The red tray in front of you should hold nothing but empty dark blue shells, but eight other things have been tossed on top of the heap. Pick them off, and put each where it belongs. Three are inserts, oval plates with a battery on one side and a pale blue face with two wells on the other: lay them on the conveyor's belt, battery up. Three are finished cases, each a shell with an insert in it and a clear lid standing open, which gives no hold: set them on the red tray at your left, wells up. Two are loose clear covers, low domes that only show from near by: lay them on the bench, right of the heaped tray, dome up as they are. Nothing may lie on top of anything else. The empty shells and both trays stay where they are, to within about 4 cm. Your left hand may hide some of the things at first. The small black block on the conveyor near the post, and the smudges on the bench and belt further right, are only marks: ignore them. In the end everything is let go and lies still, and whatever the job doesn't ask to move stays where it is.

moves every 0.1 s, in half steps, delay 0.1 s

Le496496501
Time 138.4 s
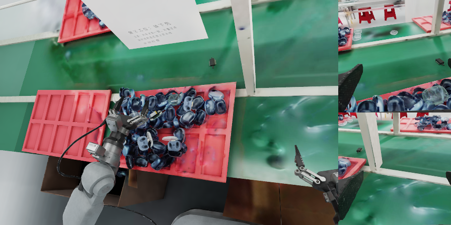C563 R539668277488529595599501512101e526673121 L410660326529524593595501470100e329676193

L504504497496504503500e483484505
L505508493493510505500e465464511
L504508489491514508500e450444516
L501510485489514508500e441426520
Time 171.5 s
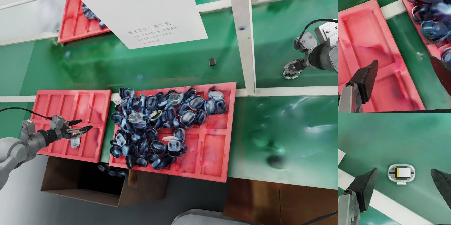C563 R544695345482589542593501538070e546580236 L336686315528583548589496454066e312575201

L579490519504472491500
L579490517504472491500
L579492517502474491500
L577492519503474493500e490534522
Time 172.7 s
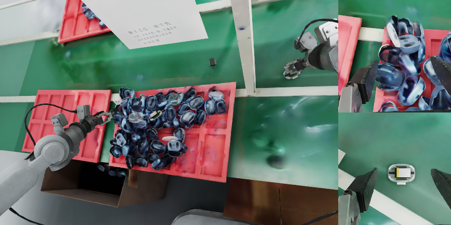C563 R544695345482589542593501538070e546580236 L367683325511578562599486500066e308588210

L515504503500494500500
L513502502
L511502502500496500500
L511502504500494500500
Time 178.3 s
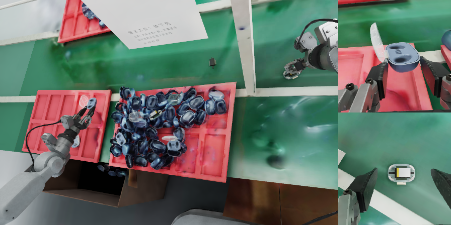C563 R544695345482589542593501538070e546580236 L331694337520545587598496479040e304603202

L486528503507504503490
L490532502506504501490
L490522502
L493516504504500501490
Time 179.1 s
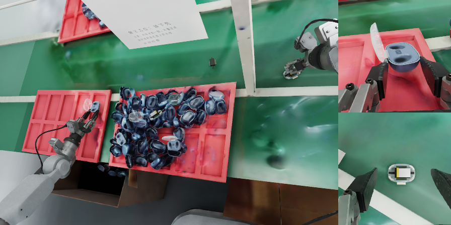C563 R544695345482589542593501538070e546580236 L328703336522541588597499476040e303615201

L498506502
L498504502
L498500502502500500518
L498498502502500500518
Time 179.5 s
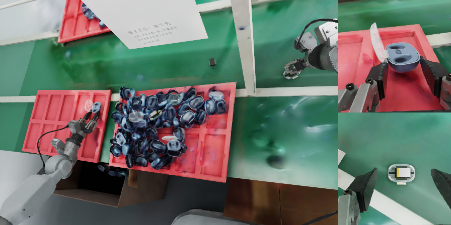C563 R544695345482589542593501538070e546580236 L328705336522541588597499476041e303617201

L498498502502500500514
L500498502500500500505
hold
hold
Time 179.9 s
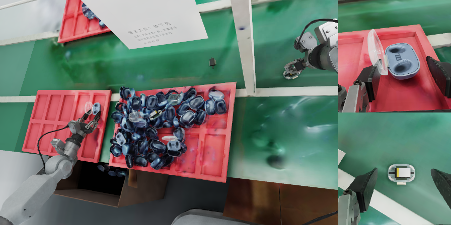C563 R544695345482589542593501538070e546580236 L328705336522541589597499476057e303617201

hold
hold
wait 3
L499496494500500500508
L498490488500502500508
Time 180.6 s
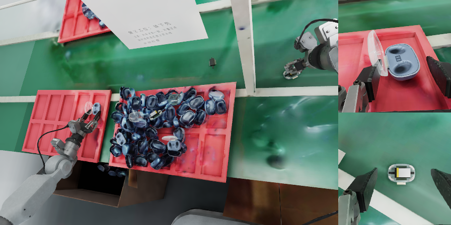C563 R544695345482589542593501538070e546580236 L328705337522540589597499476058e303616201

L495484473496506503506
L492482461495510505500
L498472460490518510500
L506468460484526513500
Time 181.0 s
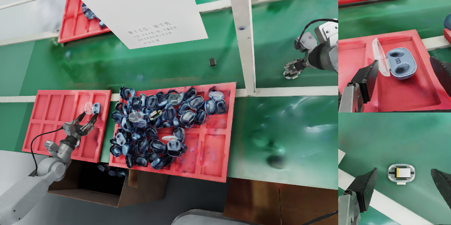C563 R544695345482589542593501538070e546580236 L327699332527543586596500470065e304605202

L517456474485530515500
L523456483485530515500
L539458490485530515500
L546458497487530515500
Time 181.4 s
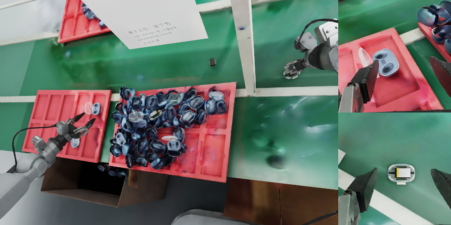C563 R544695345482589542593501538070e546580236 L332692326539556573586505450065e307589204

L556464497487532515500
L558474493487532515500
L560476494486532513500
L562480494484532513500
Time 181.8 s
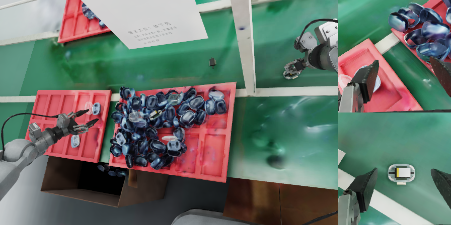C563 R544695345482589542593501538070e546580236 L344686324548568555571507430065e310583208

L562482496487530515500
L562486496487530515500
L564492492485532515500
L564494492485532515500
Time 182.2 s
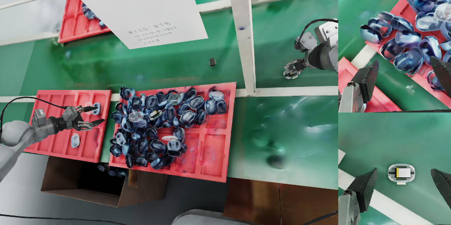C563 R544695345482589542593501538070e546580236 L358683322551578536553505415065e315577217

L564496492485532515500
L561498490483532516500
L555498491485528515500
L546496497488524513500
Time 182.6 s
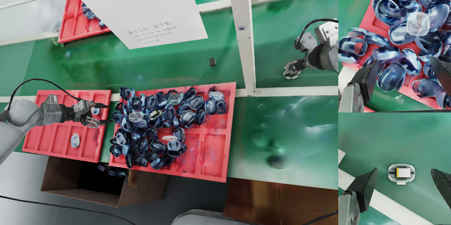C563 R544695345482589542593501538070e546580236 L371681319547587514531499405065e325570230

L536498495491520508500
L520500500495510505500
L516500499495508505500
L518500497495510505500
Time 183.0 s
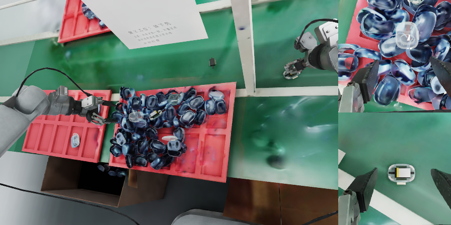C563 R544695345482589542593501538070e546580236 L378681318543590504520494402065e333567238

L518498498497510505500
L514500499496508503500
L512500500496508503500
L506500501
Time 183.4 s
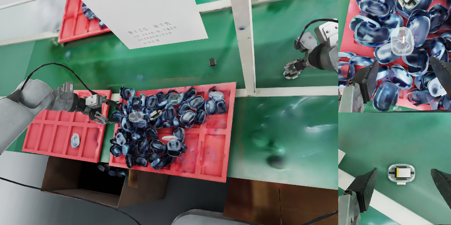C563 R544695345482589542593501538070e546580236 L381680317541591498514492401065e337566242

L508500500498504502500
L510500498497506505500
L510500498496506503500
hold
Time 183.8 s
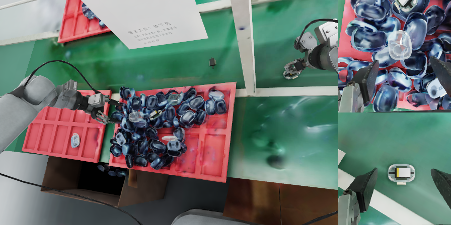C563 R544695345482589542593501538070e546580236 L384680317539592495510490401065e340565244

hold
hold
hold
L502500500501498504491
L506498497501494506491
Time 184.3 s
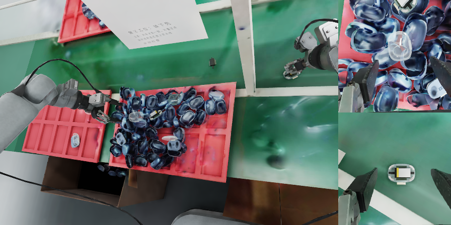C563 R544695345482589542593501538070e546580236 L384680317538592494510490401064e341565244

L513496493502490512494
L515498491503486516500
L520506488504484522500
L516516489505480526500
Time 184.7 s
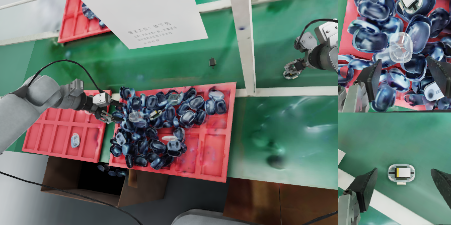C563 R544695345482589542593501538070e546580236 L386680317529596500520494402057e344560243

L514528489502484522500
L509538494502488518500
L507546496503490514500
L509548496502494508500
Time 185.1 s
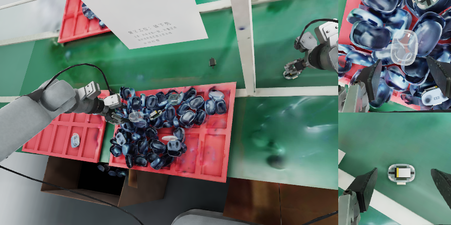C563 R544695345482589542593501538070e546580236 L388686317514599506533501405057e351556244

L507542495
L506534497e522506520
L504520499e523500514
L497512496
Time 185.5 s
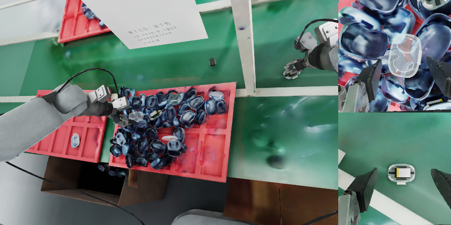C563 R544695345482589542593501538070e546580236 L390693317512599507534503406057e354558248

L493510495498498502472
L495508493498500502472
L495506493498500500481
L497504494498500500487
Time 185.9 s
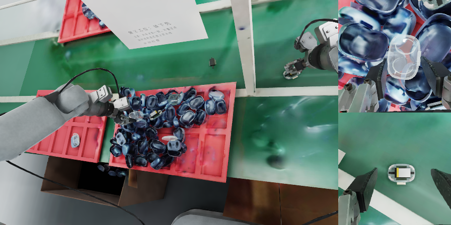C563 R544695345482589542593501538070e546580236 L390694317512599507534503406043e355558249

L497504494498500500487
L495504497498500500487
L495494495
L493484495
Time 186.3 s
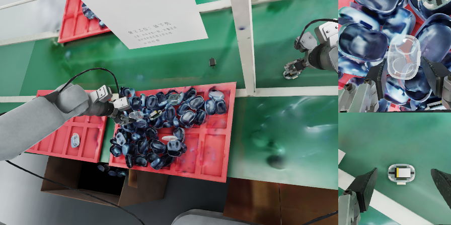C563 R544695345482589542593501538070e546580236 L390694317512599506534502406043e355558248

L493462493
L493446495
L494450501
L494462501e517474480
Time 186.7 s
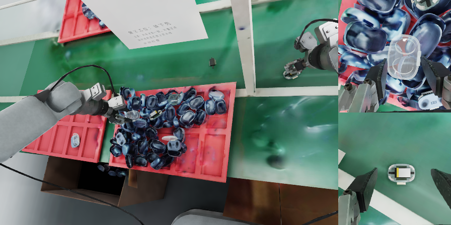C563 R544695345482589542593501538070e546580236 L389686316512599506534501406043e355554245

L496482499e517482491
L496494501
hold
hold
